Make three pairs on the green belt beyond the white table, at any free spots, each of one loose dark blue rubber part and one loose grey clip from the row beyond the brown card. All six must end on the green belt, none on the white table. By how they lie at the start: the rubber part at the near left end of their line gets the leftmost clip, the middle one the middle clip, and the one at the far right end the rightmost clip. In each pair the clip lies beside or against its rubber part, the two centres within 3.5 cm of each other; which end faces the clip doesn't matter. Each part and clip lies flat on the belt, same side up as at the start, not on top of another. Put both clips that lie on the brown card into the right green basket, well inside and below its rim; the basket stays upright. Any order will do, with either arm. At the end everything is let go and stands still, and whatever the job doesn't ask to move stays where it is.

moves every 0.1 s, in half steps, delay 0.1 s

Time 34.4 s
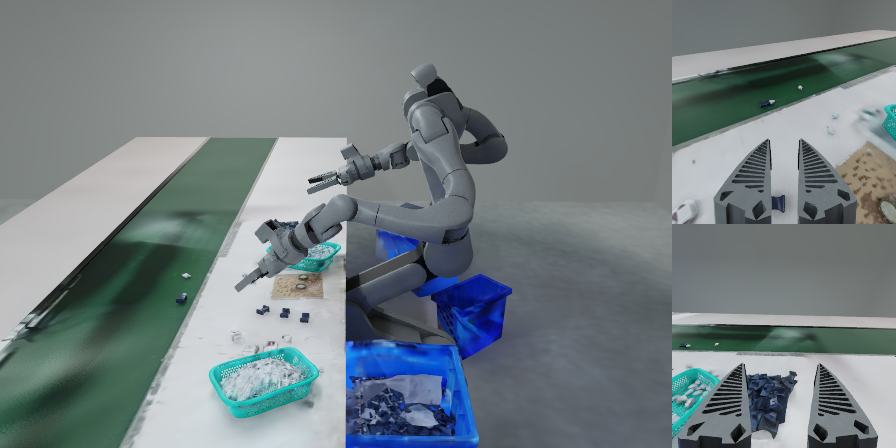C520 R474658787406533498498501600119e634618764 L434687639436569535550502587049e571615598 E500536

L593528438498508492500
L567522454500504494500
L547518471
L524508487
L510504498
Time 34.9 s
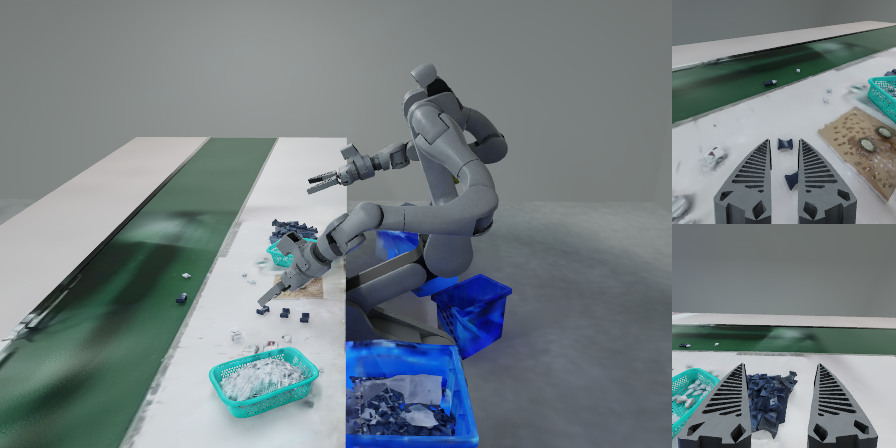C520 R474658787406533498498501600119e634618764 L450691626441571537553501585049e584608597 E500536

hold
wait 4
L488508508
L476516517
L470516513
L470514511
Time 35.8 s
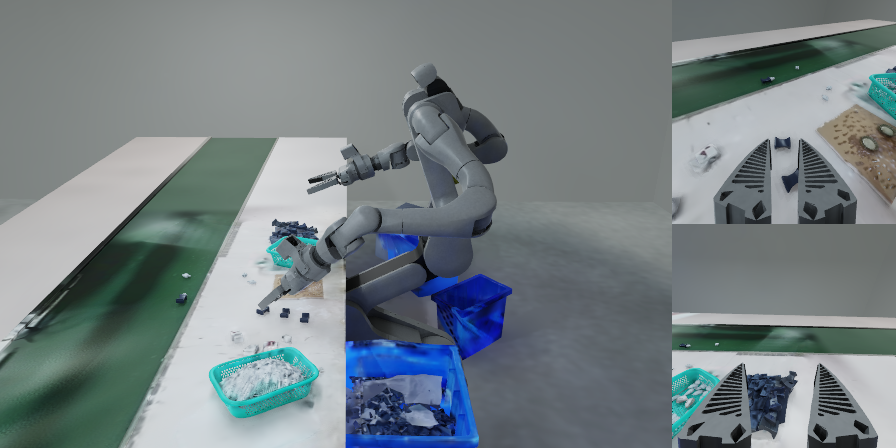C520 R474658787406533498498501600119e634618764 L449694628441572537554500584049e582609597 E500536

L476516509
L482516504
L490514500
L494510496
L496506496498500500495
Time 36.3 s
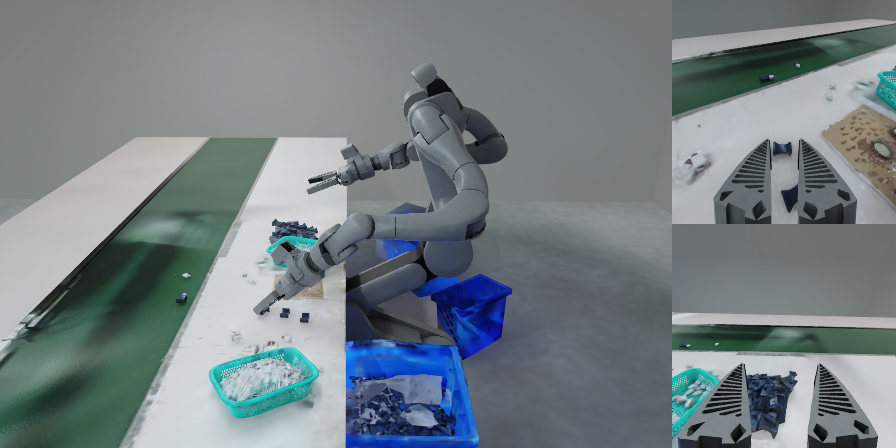C520 R474658787406533498498501600119e634618764 L445699630441572537554500584049e578611597 E500536

L496502498498500500495
L496500498500500500494
L498500498500500500494
L498500498500500500494
L498500500500500500494
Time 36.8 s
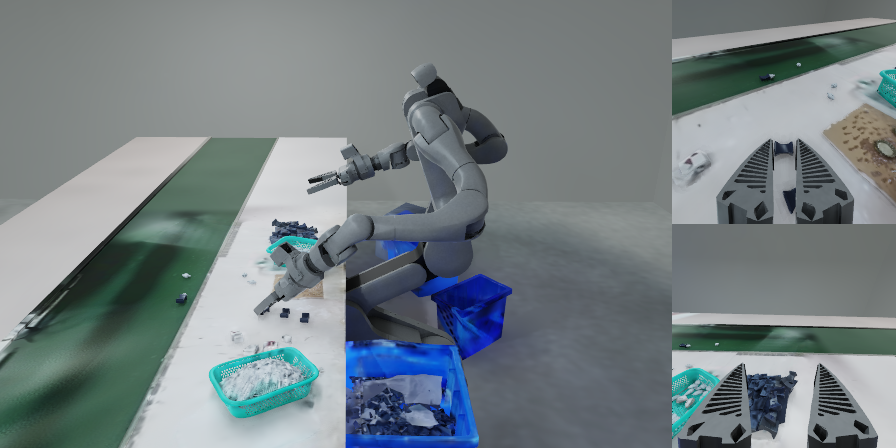C520 R474658787406533498498501600119e634618764 L445700630441572537554500584039e578611597 E500536

L498500500500500500494
L500500498500500500494
L500500498500500500494
L500500500500500500494
L500500500500500500494
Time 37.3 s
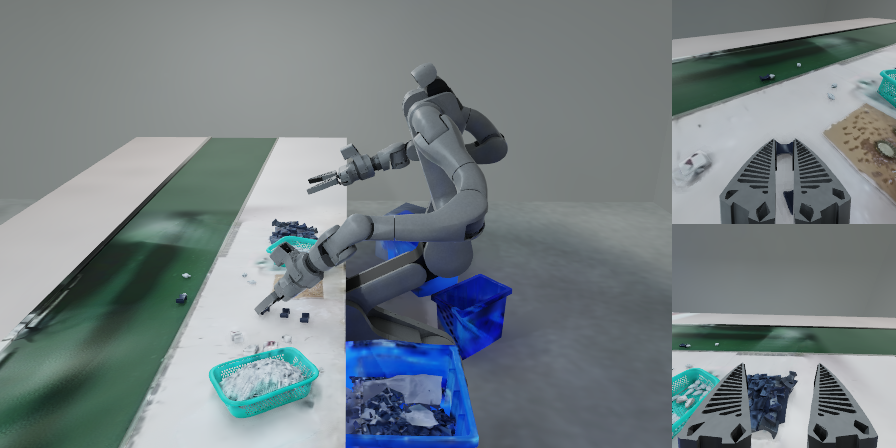C520 R474658787406533498498501600119e634618764 L445699630441572537554501584030e578611597 E500536

L500500500500500500495
L498476502500500500495
L496452504500500500507
L469452539
L442462569
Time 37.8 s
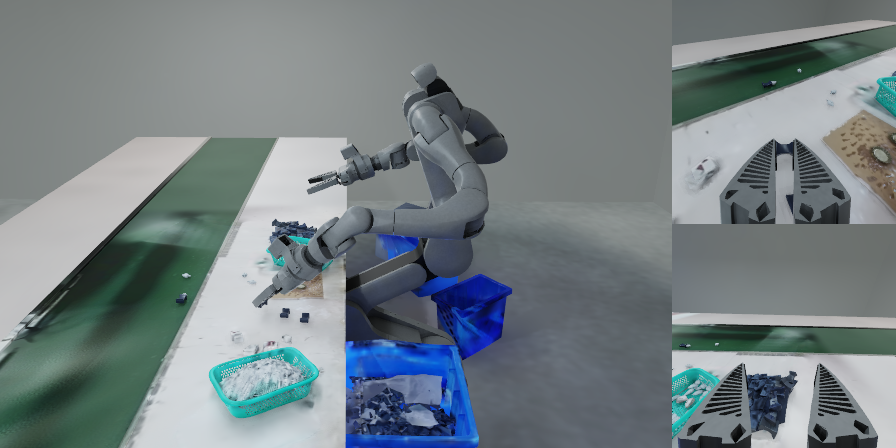C520 R474658787406533498498501600119e634618764 L444694629440571537553501584030e578610597 E500536

L418468578
L410476574
L409478568
L409474562498498506500
L411474566
